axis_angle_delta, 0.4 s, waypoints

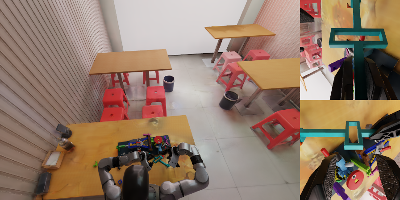R 220 -157 187, 6 63 -78, 32 72 61, 47. L 227 -79 153, 18 -69 -70, -19 68 -71, 12. Camera -74 -67 1085, 67 -2 -74, -6 -100 -3

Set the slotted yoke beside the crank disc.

right position: 0.6 2.4 -3.2; gripper: 4.2
left position: 0.0 0.0 0.0; rotation: -0.67 0.04 0.74 0.1; gripper: 0.0
